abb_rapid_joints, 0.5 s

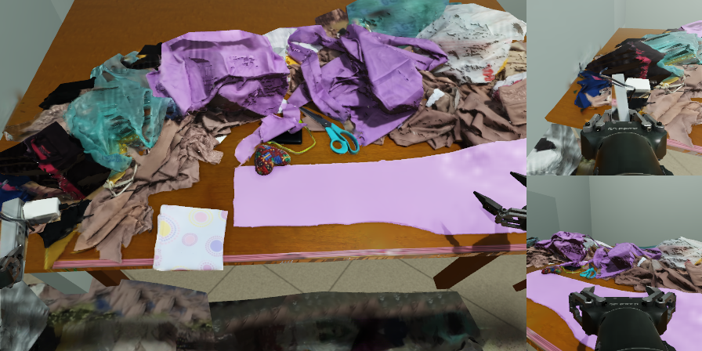R joints -104 59 72 133 42 -32 -21, 427 -354 126, 95 22 -23, 23 -97 2, 102. L joints 142 -17 -103 -96 -80 35 7, 512 611 99, 81 3 -58, 4 -100 0, 31. Camera 158 198 709, 55 -13 -82, -23 -97 0
T_ROB_R: MoveAbsJ [-104.0,58.7,71.5,133.4,41.6,-32.0,-21.4], vmax, fine, tool0;
T_ROB_R: g_MoveTo 101.8;
T_ROB_L: MoveAbsJ [141.9,-17.4,-103.2,-96.2,-80.5,35.0,7.4], vmax, fine, tool0;
T_ROB_L: g_MoveTo 30.9;

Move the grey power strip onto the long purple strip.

T_ROB_R: MoveAbsJ [-103.8,58.3,71.1,133.7,41.7,-32.7,-21.2], vmax, fine, tool0;
T_ROB_L: MoveAbsJ [142.0,-17.9,-103.4,-98.1,-80.7,35.1,6.8], vmax, fine, tool0;
T_ROB_L: g_MoveTo 0.0;
